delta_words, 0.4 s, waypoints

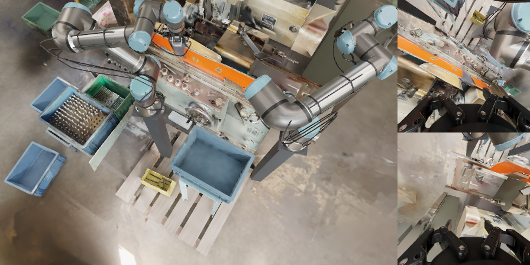R 694 930 838, 13 88 45, -96 1 26, 88. L -101 1003 921, -1 91 41, -100 0 -2, 88. Camera 1658, 0 93 37, 100 0 0

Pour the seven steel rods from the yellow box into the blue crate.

L right 63 down 55 near 142 tipnear 4 ccw 10
